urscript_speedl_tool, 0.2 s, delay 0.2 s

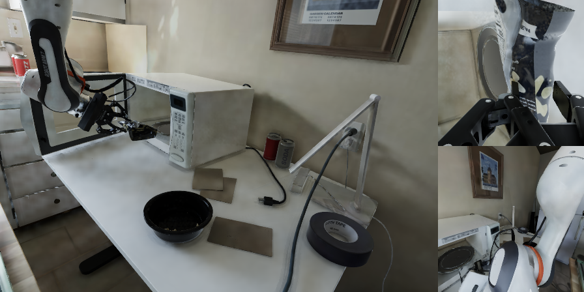R -342 319 925, 68 51 53, -41 86 -30, 44. Camera 454, 4 37 93, 100 -10 0

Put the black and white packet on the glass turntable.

speedl(in_tool([-0.027, -0.009, 0.009, 0.01, -0.04, -0.03]), a=5)
rq_move(243)
